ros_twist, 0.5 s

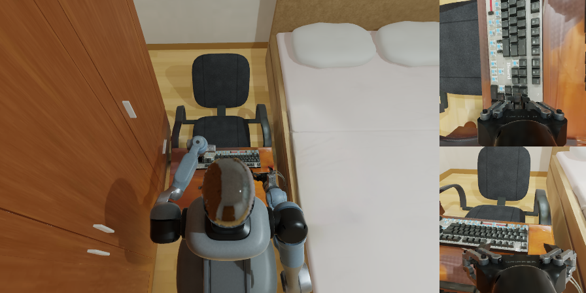R 410 -205 140, 79 13 -60, 15 -99 -2, 104. L 504 145 77, 19 3 -98, -98 2 -19, 14. Camera -166 15 1526, 46 1 -89, -1 -100 -1

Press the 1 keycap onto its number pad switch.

right_twist: {linear: {x: 0.000, y: 0.000, z: 0.000}, angular: {x: 0.00, y: 0.00, z: 0.00}}
right_gripper: {position: 0.104}
left_twist: {linear: {x: 0.055, y: -0.009, z: -0.020}, angular: {x: 0.03, y: 0.17, z: 0.03}}
left_gripper: {position: 0.009}
